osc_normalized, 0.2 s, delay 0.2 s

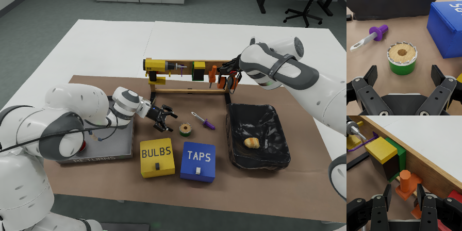R 735 -157 295, 49 55 -67, 75 -66 1, 42. L 535 57 62, -16 -87 -47, -98 18 0, 88. Camera 17 7 866, 58 7 -81, 10 -100 -1

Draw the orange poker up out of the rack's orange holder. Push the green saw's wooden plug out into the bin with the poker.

[-0.003, 0.002, -0.001, 0.000, 0.000, 0.000, 0.04, 0.000, 0.000, 0.000, 0.000, 0.000, 0.000, -1.00]
